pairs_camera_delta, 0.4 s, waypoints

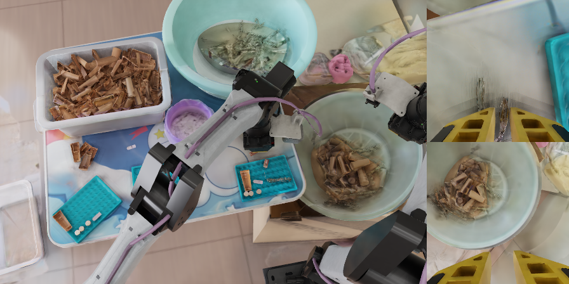R 365 -43 728, 12 8 99, 57 -82 -1, 17. L 111 -1 913, 16 38 91, -1 92 -39, 12. Camera 857, 0 -38 -92

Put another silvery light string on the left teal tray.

R: position x=+0 y=+0 z=+0 rotation rx=-0.2 ry=-0.2 rz=+0.0 grip=+1 | L: position x=+2 y=-1 z=-10 rotation rx=+0.3 ry=+0.4 rz=+0.1 grip=-1
